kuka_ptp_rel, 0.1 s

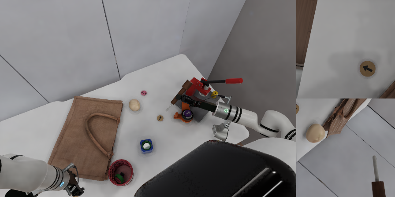R joints -14 97 -108 -71 -23 -57 -87, 346 -198 218, 76 65 -2, -44 52 73, 17. L joints -94 -67 41 -102 -129 8 36, 261 275 94, 0 0 -100, 97 24 0, 51. Camera 103 65 776, 45 -23 -86, -46 -89 0

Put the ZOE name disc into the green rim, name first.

R: GRIP(0.2)
L: PTP_REL {A1 -0.23, A2 0.06, A3 0.07, A4 -0.17, A5 -0.02, A6 -0.05, A7 -0.09}
L: GRIP(52.2)
